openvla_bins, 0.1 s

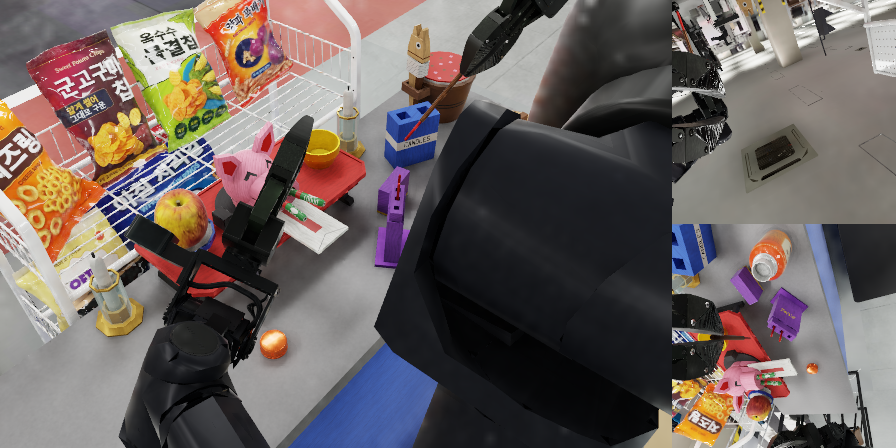R 189 -222 856, -62 72 30, -59 -18 -78, 6. L -36 -112 709, 40 -89 23, 12 -20 -97, 24. Camera 726, 0 -70 -71

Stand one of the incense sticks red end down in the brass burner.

138 125 144 140 140 110 0 128 128 128 128 128 128 68
